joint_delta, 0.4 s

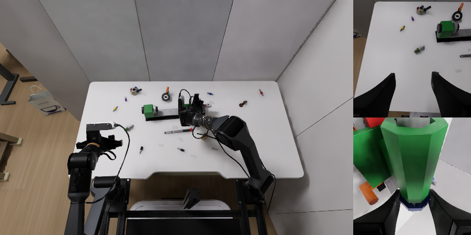R joints 46 130 -82 -68 58 9, 425 -103 76, 65 -42 -63, 71 4 70, 42. L joints 2 31 -35 0 57 -1, 168 316 259, 64 4 -77, 6 -100 0, 53. Camera -126 32 1012, 46 0 -89, 0 -100 0

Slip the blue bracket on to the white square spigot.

R509510478513510489458 L500500500500500500503
